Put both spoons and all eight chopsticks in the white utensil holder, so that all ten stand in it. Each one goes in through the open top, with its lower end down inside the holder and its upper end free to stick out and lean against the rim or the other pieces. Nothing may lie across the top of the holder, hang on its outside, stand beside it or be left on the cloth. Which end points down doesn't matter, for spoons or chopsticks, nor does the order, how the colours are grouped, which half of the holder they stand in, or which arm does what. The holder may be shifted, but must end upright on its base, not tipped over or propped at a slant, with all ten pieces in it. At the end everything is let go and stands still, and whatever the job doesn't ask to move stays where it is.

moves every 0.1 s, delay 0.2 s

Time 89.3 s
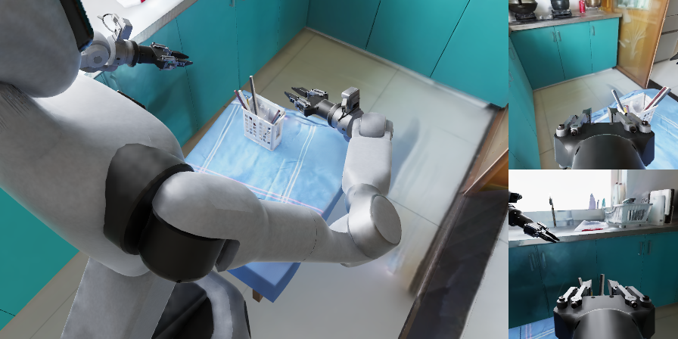C558 R526704451435524572575501567029e550660314 L450700479572553544551502414030e324643391

hold
hold
hold
hold
hold
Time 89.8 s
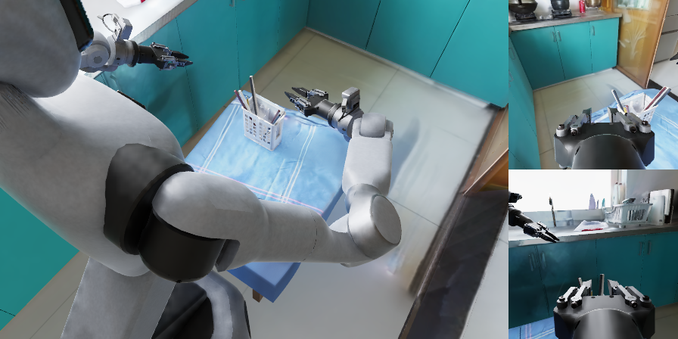C558 R526704451435524572575501566029e550660314 L450700479572553544551502414030e324643391

hold
hold
hold
hold
hold
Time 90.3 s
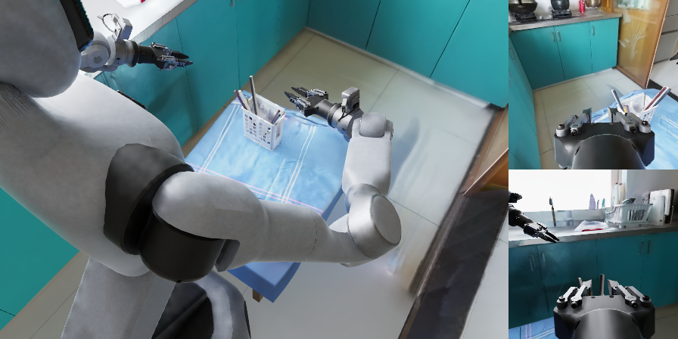C558 R526704451435524572575501567029e550660314 L450700479572553544551502414030e324643391

done
